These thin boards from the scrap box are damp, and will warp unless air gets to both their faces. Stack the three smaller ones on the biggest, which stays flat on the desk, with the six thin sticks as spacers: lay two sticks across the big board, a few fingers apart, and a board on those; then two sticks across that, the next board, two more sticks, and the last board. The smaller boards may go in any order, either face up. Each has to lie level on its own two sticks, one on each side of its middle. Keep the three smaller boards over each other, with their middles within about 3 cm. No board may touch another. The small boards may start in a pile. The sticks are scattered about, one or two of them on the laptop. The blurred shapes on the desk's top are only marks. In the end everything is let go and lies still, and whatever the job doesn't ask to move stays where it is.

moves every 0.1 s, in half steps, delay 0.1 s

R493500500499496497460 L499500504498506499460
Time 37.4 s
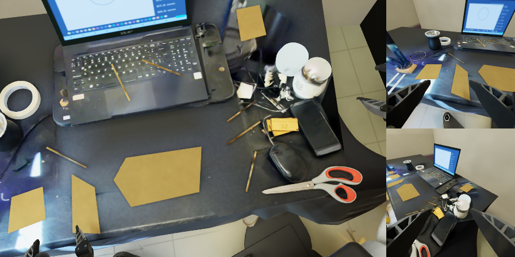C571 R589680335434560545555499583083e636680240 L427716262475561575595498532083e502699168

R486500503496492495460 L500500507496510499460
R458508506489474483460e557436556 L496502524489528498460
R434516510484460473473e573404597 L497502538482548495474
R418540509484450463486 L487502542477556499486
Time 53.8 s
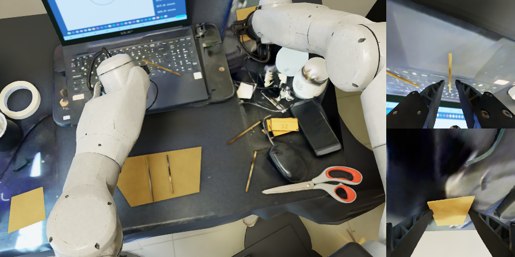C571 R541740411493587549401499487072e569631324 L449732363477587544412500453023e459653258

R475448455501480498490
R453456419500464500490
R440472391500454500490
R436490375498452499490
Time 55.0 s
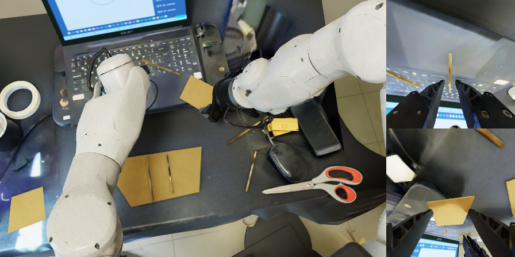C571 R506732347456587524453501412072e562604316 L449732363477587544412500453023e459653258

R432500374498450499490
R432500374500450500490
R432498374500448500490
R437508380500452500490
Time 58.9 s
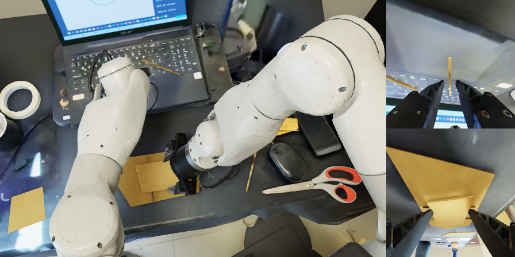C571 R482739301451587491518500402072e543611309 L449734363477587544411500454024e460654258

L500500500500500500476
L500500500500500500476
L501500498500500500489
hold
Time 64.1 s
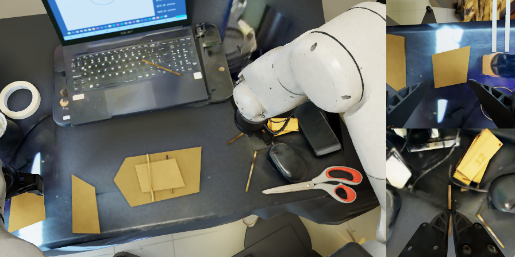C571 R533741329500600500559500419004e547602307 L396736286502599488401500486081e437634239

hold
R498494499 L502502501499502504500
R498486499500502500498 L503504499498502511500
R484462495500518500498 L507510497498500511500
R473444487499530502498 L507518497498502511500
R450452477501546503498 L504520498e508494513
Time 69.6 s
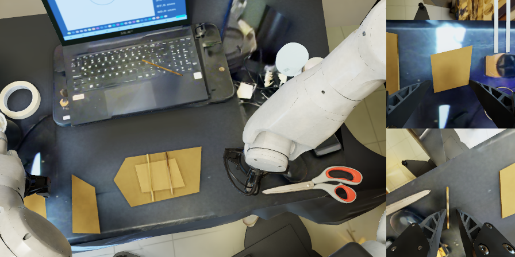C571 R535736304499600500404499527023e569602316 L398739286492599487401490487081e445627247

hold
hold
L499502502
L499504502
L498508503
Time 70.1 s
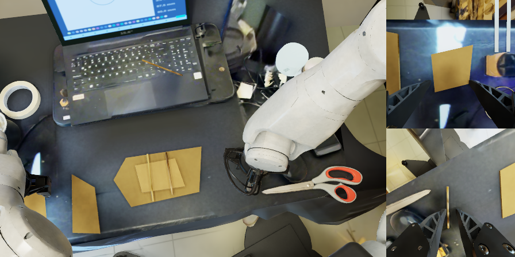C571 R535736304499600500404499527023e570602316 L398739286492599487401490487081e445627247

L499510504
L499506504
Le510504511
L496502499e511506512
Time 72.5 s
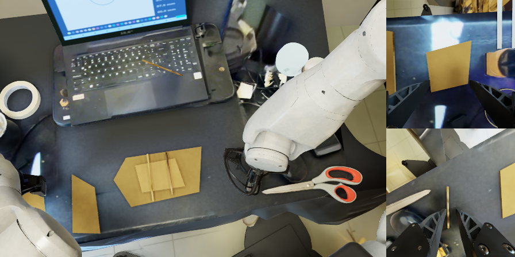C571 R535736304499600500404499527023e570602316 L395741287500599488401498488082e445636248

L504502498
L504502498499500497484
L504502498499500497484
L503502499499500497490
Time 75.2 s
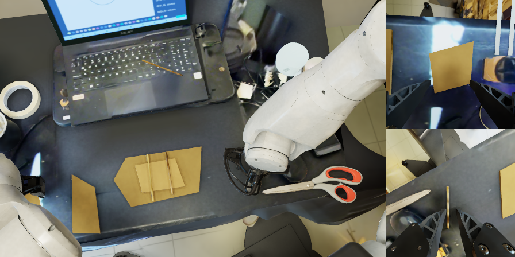C571 R535736304499600500404499527023e570602316 L395741285497599487402494481082e445634249

L493502496502498494500
L493504496502500489500
L493506496500500493500
L495510497499500497500
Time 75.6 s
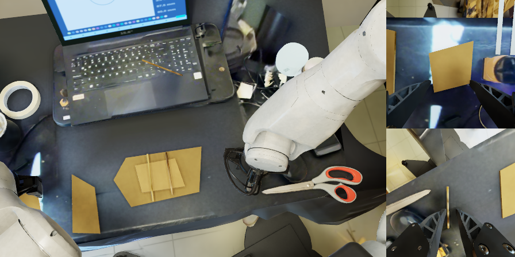C571 R535736304499600500404499527023e570602316 L394740285502599489402500480082e445637248

L496510495
L500510493
L501510491
L501510491
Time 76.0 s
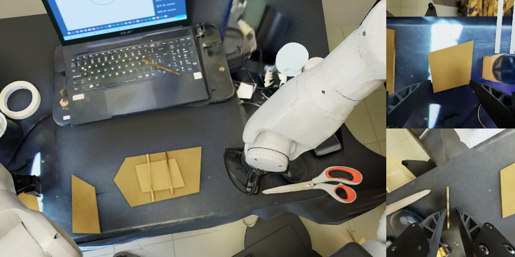C571 R535736304499600500404499527023e570602316 L393740286503599489402501480081e444640248

L501510491
L501510491
L501508491
L501508491
L501510491
L501510491
L502506494
L501502496
L501498498
L502494501
L500496500500502500500
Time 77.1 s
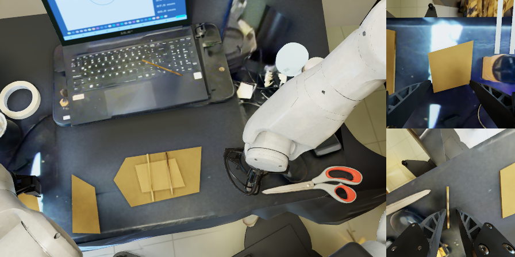C571 R535736304499600500404499527023e570602316 L394740285504599489402501481082e444640248

L497496501
L494496494501506498500
L492496487501510496500
L489496488501508498500
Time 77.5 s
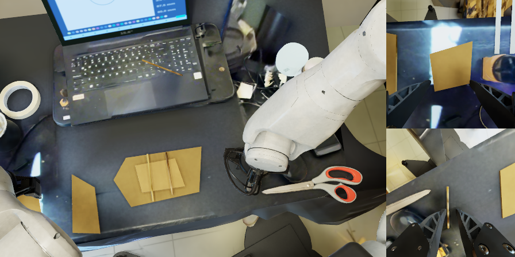C571 R535736304499600500404499527023e570602316 L394740284506599488401504484082e444640248

L491496496
L494498498
L493500500
L494502501
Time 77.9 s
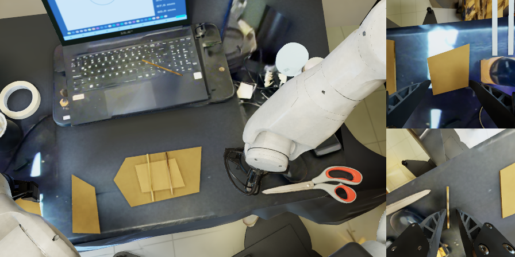C571 R535736304499600500404499527023e570602316 L393740283506599489401505487082e444640247

L496502502
L496502502
L496500502e506506506
L502500501
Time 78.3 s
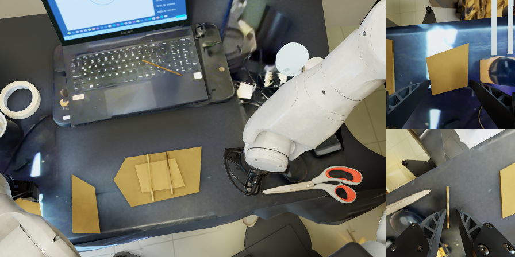C571 R535736304499600500404499527023e570602316 L393740283506599489401505487082e444640247

L504502501
L515500503
L521500504
L518500505
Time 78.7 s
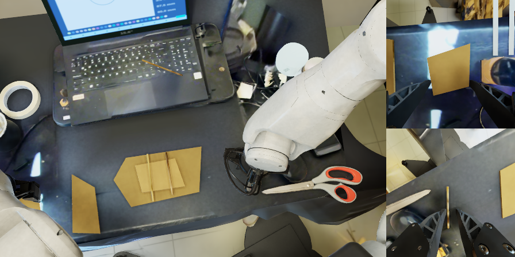C571 R535736304499600500404499527023e570602316 L394740283505599489401504487082e445638248

L511500505
L507500504
L505500503
L505500503
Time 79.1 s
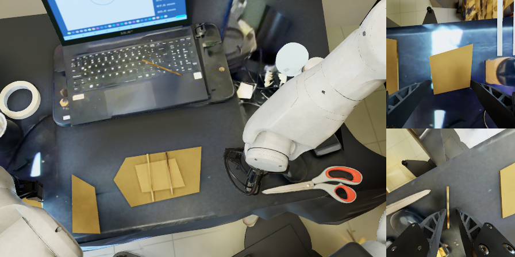C571 R535736304499600500404499527023e570602316 L396740283505599489401504487082e445636249

L504500505
L502500504
L502500504
L502500504
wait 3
L502502504499500502500
L502502504499500504500
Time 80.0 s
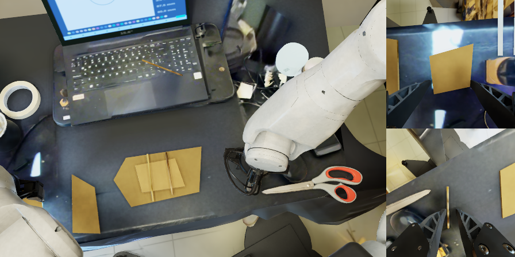C571 R535736304499600500404499527023e570602316 L396740283505599488401504487082e445636249

L502504501499500509500
L501504498498500511500
L501502498498500506500
hold
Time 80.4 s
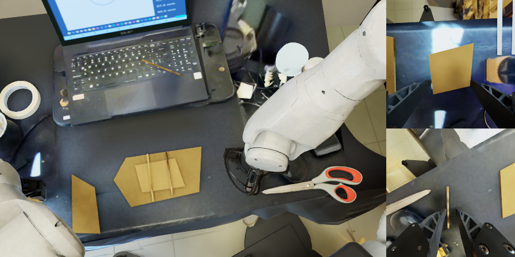C571 R535736304499600500404499527023e570602316 L396741284500599488401498487082e447633250

hold
hold
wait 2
L500500500499500502483
L500500500499500502483
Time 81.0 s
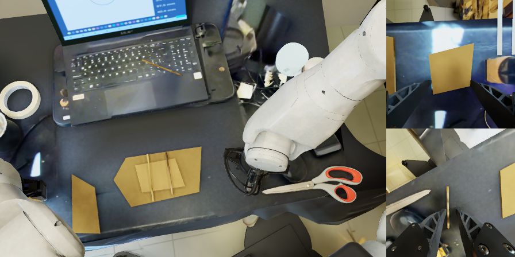C571 R535736304499600500404499527023e570602316 L396741284499599488401498487079e447633250

L500500500500500500489
L500500500500500500490
L500500500500500500490
hold
R503504499 L500492500
R506506499 L503484499
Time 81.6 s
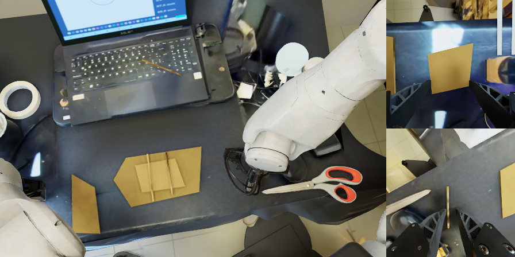C571 R535736304499600500404499527023e569602316 L396741283499599487401498487077e447632251

R509516501499498497500 L528460511
R509526501 L553440521
R504526501 L592446531
R503522499 L618464532
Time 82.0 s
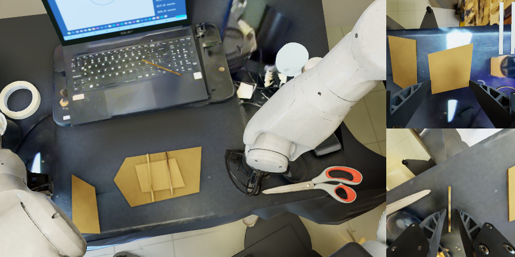C571 R537740304500600500403500526023e568604317 L408732288499599488401497486077e453620253

R502512501 L632482536498500499490
R502504501 L628494534
R502502501500500500477 L627498533500498500490
R502502501500500500477 L626496534
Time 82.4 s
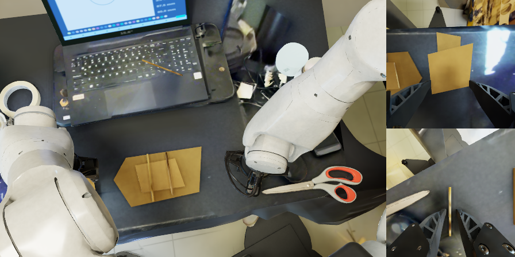C571 R537741304500600500403500526018e567606318 L433730295500599488401498485077e464609257

R500500500500500500489 L625496536
L626498537
L620504535e542496513
L616510535499500502490e526506512
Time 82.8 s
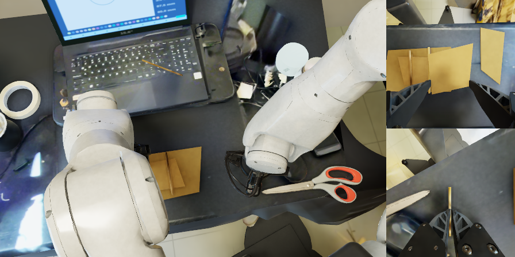C571 R537741304500600500403500526004e567606318 L461730303500599488401498484077e478606262

L587522528
L555532522
L518526512e482524505
L503518507e466518497
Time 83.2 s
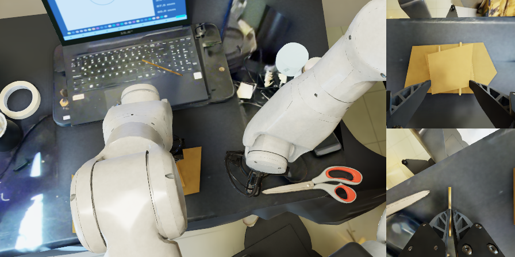C571 R537741304500600500403500526004e567606318 L477735307500599487401498484077e482610265

L494508506
L497502505
L493498507
L494498506e488502497
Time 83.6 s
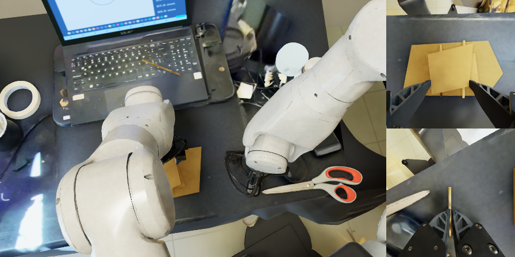C571 R537741304500600500403500526004e567606318 L478737307501599487401499484077e478612265

L492498505e488502497
hold
hold
hold
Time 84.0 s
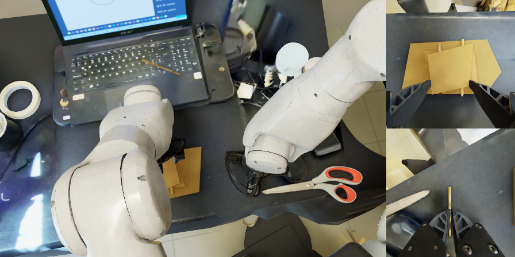C571 R537741304500600500403500526004e567606318 L477737308500599488401498484077e477612264

hold
L500500500500498500514
L500500500500498500507
R499492502 L498492499500500500505
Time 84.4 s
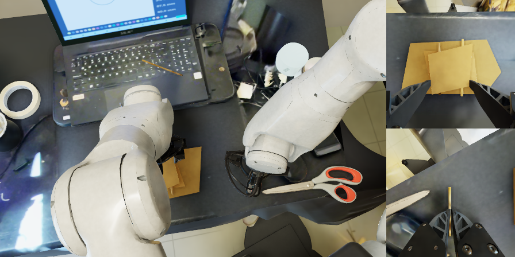C571 R537741304500600500403500526004e567606318 L477737308500599487401498484079e476612264

R497484501 L496484499
R465460499502492501497 L467452488e460464469
R436440496502484501497 L440426475503500499500e445442450
R394446498501476503497 L405422462506498499500
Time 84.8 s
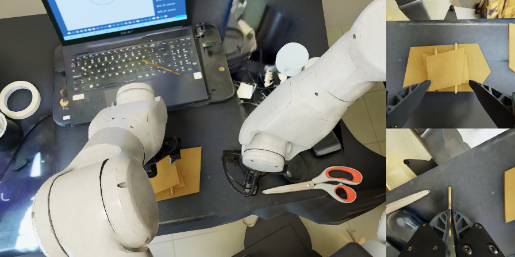C571 R533736304501600500403501522004e566603316 L472730306500599488401498484082e472608260

R368460497501470503497e445500481 L390430450504498498500
R355480496501466503497e431522486 L376458445503498499500
R352494492501466503497 L379482447504500501500
R363510494501470503497 L385496446504498498500
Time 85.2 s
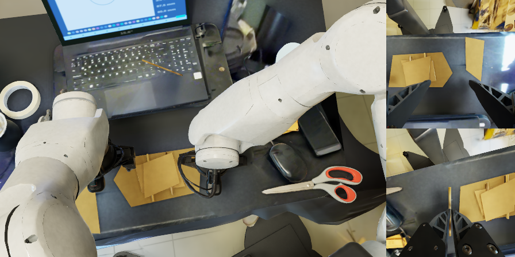C571 R507729303501600500400501500004e554603311 L447719296500600491401499485082e458599246

R373520496501474503497 L389498451
R418530497499484502497 L420500469503498499500
R452532497499490502497e469544496 L453500481
R483526501 L481500492
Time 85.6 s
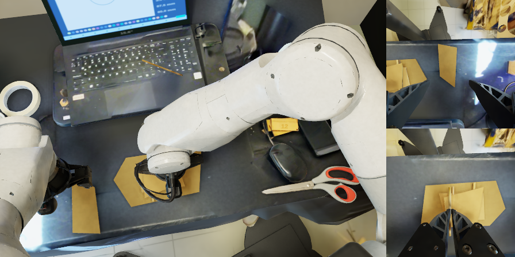C571 R486733302500600500401500483004e540611307 L428719288501600493401499484082e447601237

R495516497 L492500497e516490513
R498508499 Le523488520
R500504500
hold
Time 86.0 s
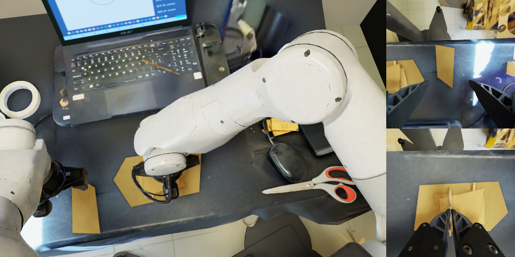C571 R485736302500600499402500482004e539614307 L426719287501600493401500484082e448601238

hold
hold
hold
hold
hold
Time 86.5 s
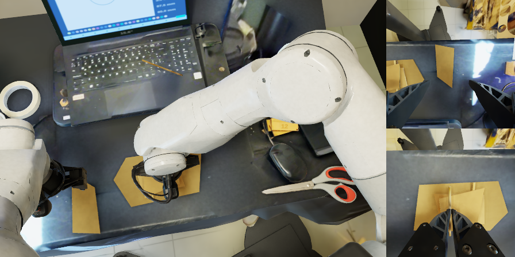C571 R485736302500600500402500482004e539615307 L426719287501600493401500484082e449600238

hold
hold
R500500500500500500514
R500500500500500500512
R499492502500500500508
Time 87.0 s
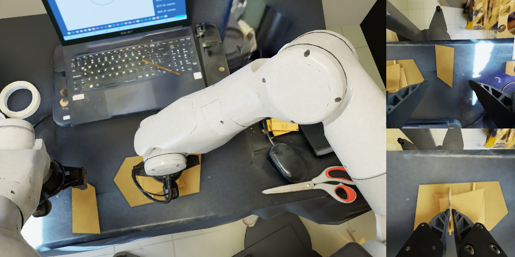C571 R485736302500600500402500482010e539614307 L426719287501600493401500484082e449600238

R499486502
R495466526504490501500
R493452548508480503500
R487460597514468507510
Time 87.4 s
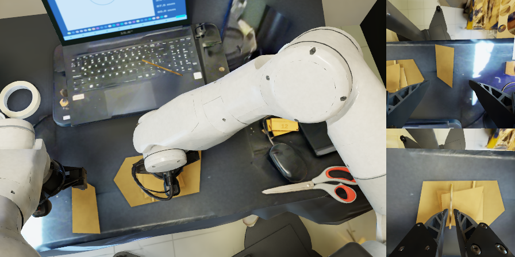C571 R485732305500600501403500476014e540612307 L426719287501600493401500484082e449600238

R486478627521456509510
R489490641522452510506
R489494641520450510500
R490498644518452512500
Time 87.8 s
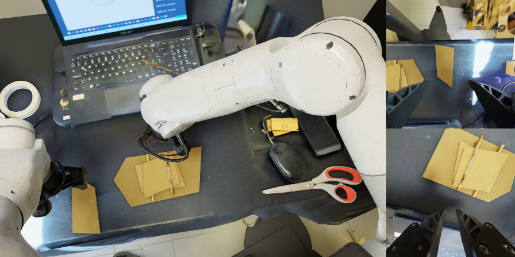C571 R481728330490599514417499444023e544610309 L426719287501600493401500484082e449600238

R489500641517452514500
R492502640513452516500e532548535
R492502640512454518500e528560535
R496510617509464515500
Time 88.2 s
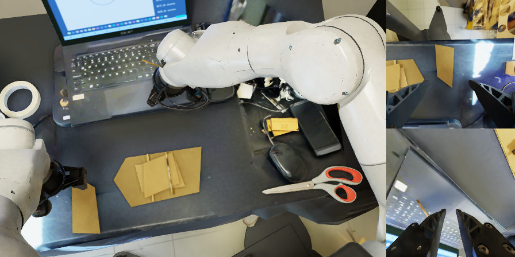C571 R478728358472594517446499416023e548617315 L426719287501600493401500484082e449600238

R495518592507472512500
R498522554506486506500
R501524524
R498514503
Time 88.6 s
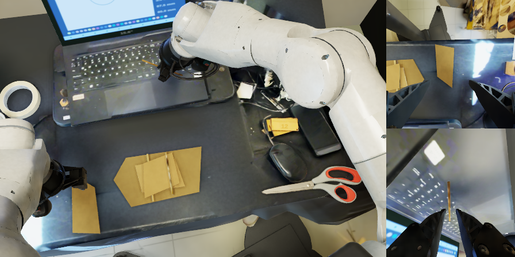C571 R478731374463591516461500408023e549629317 L426719287501600493401500484082e449600238

R499504502
hold
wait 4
R500502500500498500500
R502502501
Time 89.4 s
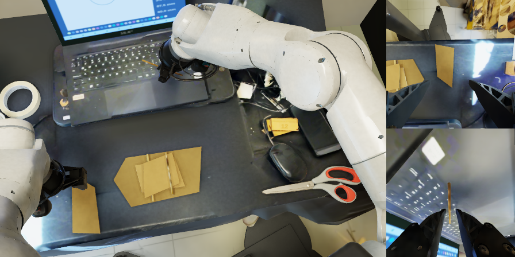C571 R477733374463591516461500408023e549630317 L426719287501600493401500484082e449600238

R504506501
R504506501
R504506501
R502506501
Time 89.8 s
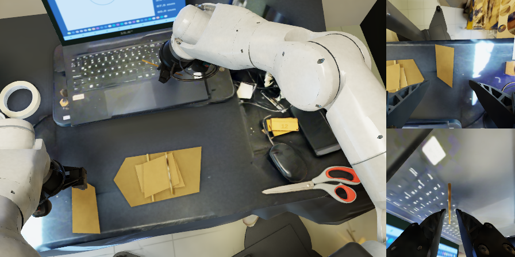C571 R478733374463591516462500408023e549631317 L426719287501600493401500484082e449600238

R502506501
R503506499
R501504498e488498492
Re486498493
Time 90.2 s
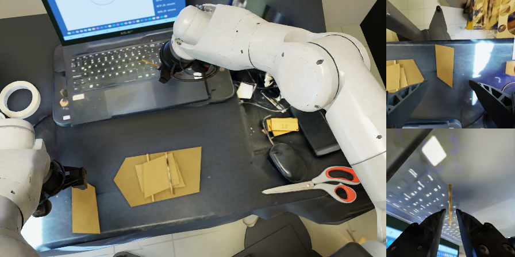C571 R478734374462591515461499408023e548632317 L426719287501600493401500484082e449600238

R502502504
R502502504
hold
R501504498
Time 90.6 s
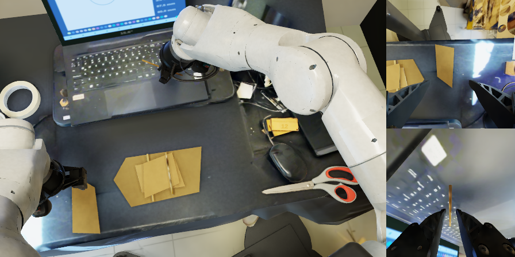C571 R478735374463591516462500408023e547632316 L426719287501600493401500484082e449600238

hold
R500502500
R500504500
R501504498
R501506498
R501506498e488500492
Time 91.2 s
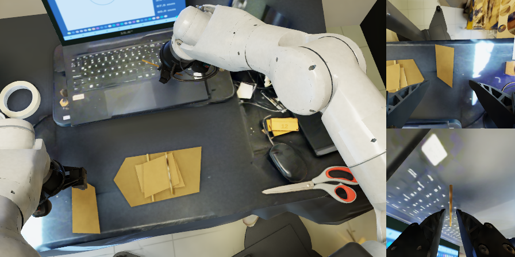C571 R478735375462591516461500408023e547632316 L426719287501600493401500484082e449600238

R500500500
R500500500500500500500
hold
hold
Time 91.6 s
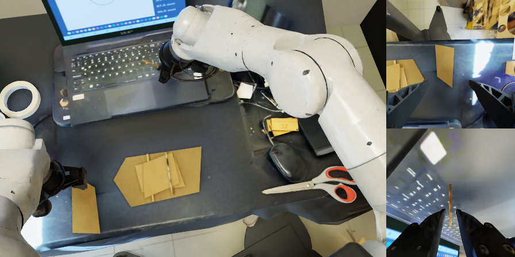C571 R477735375462591516461500408023e545632316 L426719287501600493401500484082e449600238

R500500500500500500477
R500500500500500500477
R500500500500500500489
hold
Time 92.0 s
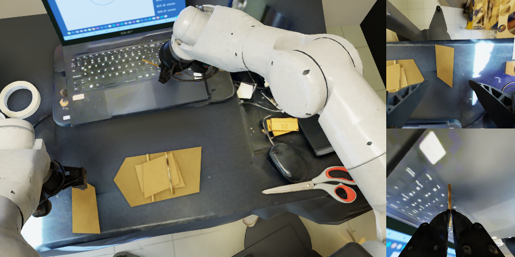C571 R477735375462591516461500408004e546631316 L426719287501600493401500484082e449600238

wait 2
R500494500
R500486500
R499468487500488500498
R496452473502476501498
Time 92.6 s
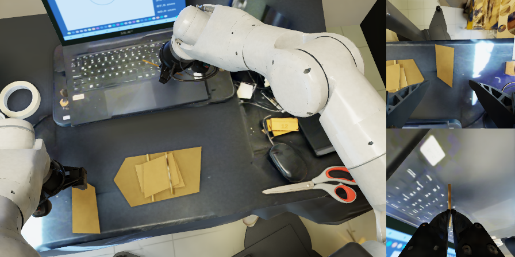C571 R477732373462591514465499406004e546629315 L426719287501600493401500484082e449600238

R494462451502456501498
R495478427500440500497
R497492417500436500497
R494494417500434500497
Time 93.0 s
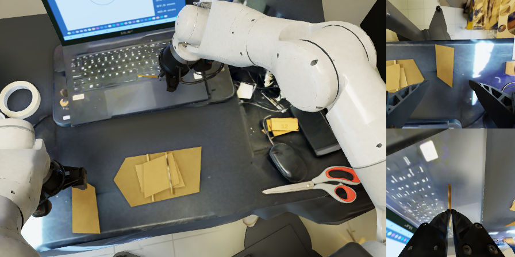C571 R476728361458591501498500400004e546622314 L426719287501600493401500484082e449600238

R495496416501432498497
R492496416501432498497
R495498416500432500497
R493498419502432501497
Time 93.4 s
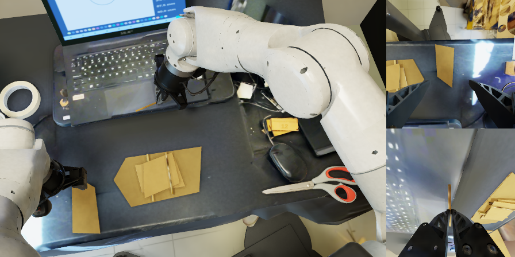C571 R476727343464591480548499412004e542620311 L426719287501600493401500484082e449600238

R494500417500432500497
R492498416500432500497
R492498416502432501497
R491496415502430501497
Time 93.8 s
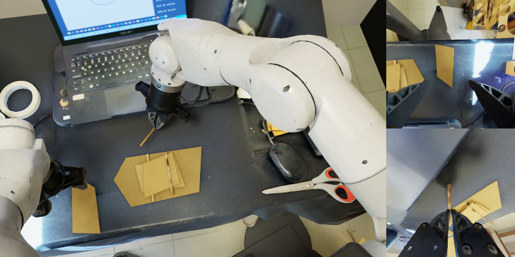C571 R475727323481591464588500453004e534622306 L426719287501600493401500484082e449600238

R491500415500430500497
R491506415500432500497
R492522421500438500497
R493534431500444500497
